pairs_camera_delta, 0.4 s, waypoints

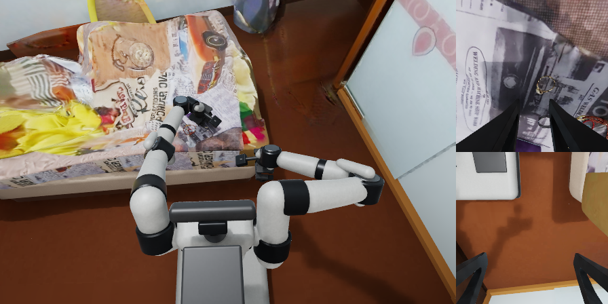R 138 75 1145, 0 49 87, -1 -87 49, 89. L -112 -137 1341, 14 44 89, -61 75 -28, 30. Camera 1171, 0 -46 -89

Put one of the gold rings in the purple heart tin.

R: grip=+1 | L: position x=+7 y=+20 z=-7 rotation rx=+3.3 ry=+8.1 rz=+18.5 grip=+1
